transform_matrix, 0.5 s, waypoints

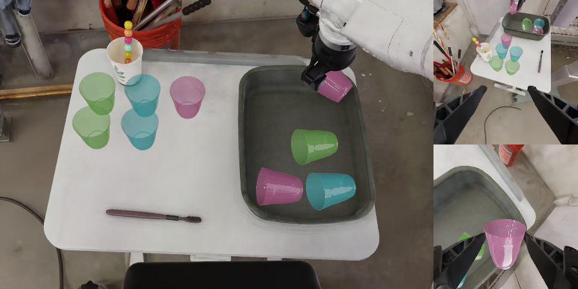R 589 -228 116, 21 -7 -98, 73 -66 20, 67. L 485 371 225, 15 -54 -83, -96 -27 0, 84. Camera -3 8 858, 50 -2 -87, 0 -100 3
right matrix: 0.656 0.726 0.209 0.589 0.750 -0.658 -0.069 -0.228 0.087 0.202 -0.975 0.116; gripper: 0.067
left matrix: 0.225 -0.963 0.147 0.485 -0.798 -0.269 -0.540 0.371 0.559 0.004 -0.829 0.225; gripper: 0.084

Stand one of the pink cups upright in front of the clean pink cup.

right matrix: 0.406 0.655 0.637 0.554 0.722 -0.657 0.215 -0.130 0.560 0.372 -0.740 0.148; gripper: 0.026
left matrix: 0.225 -0.963 0.147 0.485 -0.798 -0.269 -0.539 0.371 0.559 0.004 -0.829 0.225
